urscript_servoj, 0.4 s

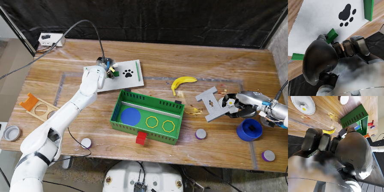R joints -73 -66 25 -99 7 27 44, 468 -326 250, -8 49 -87, -99 -16 0, 23, tips -27 -145 238, -26 -178 239, -7 -144 142, 13 -146 137, 32 -150 128. L joints 6 31 62 -67 38 21 -27, 740 196 61, 3 -1 -100, 97 22 3, 13, tips -30 157 228, -32 180 230, -12 153 144, 5 159 133, 24 162 123. Camera 111 -8 1038, 46 2 -89, 5 -100 0
servoj([-1.2669, -1.1556, 0.4347, -1.7222, 0.1239, 0.4670, 0.7733]) # right
rq_move(192) # right
set_thumb([-0.027, -0.145, 0.238]) # right
set_index([-0.026, -0.178, 0.239]) # right
set_middle([-0.007, -0.144, 0.142]) # right
set_ring([0.013, -0.146, 0.137]) # right
set_little([0.032, -0.150, 0.128]) # right
servoj([0.1037, 0.5435, 1.0781, -1.1645, 0.6572, 0.3642, -0.4793]) # left
rq_move(219) # left
set_thumb([-0.030, 0.157, 0.228]) # left
set_index([-0.032, 0.180, 0.230]) # left
set_middle([-0.012, 0.153, 0.144]) # left
set_ring([0.005, 0.159, 0.133]) # left
set_little([0.024, 0.162, 0.123]) # left

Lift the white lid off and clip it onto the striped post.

rq_move(255) # right
set_thumb([-0.027, -0.144, 0.238]) # right
servoj([0.1064, 0.5410, 1.0839, -1.1555, 0.6570, 0.3598, -0.4820]) # left
rq_move(255) # left
